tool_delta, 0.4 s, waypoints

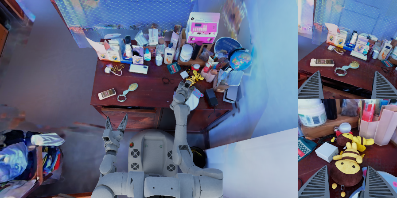R 304 1293 586, 38 65 66, 87 0 -50, 89. L -202 1144 292, 3 35 94, 96 -27 7, 119. Camera 1323, 0 94 34, 100 0 0

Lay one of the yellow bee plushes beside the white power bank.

R501499501501500500494 L500500500500500500499
